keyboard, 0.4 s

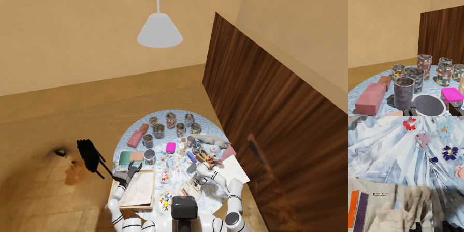R 222 1281 388, 0 100 0, 68 0 73, 42. L -269 1061 463, 26 28 93, 96 -2 -26, 62. Camera 1306, 1 74 67, 100 -1 0

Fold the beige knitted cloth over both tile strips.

R> d1 f5 w1 x42
